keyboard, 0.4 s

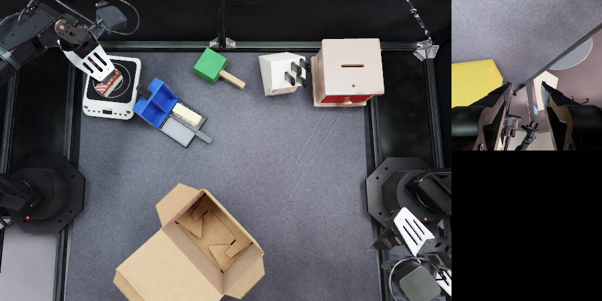R 302 628 -119, -38 88 -28, 58 0 -81, 34. L -300 714 299, 1 100 0, -71 1 70, 48. Camera 857, 0 99 14, 100 0 0

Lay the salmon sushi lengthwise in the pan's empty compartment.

L> a5 f20 w3 q5
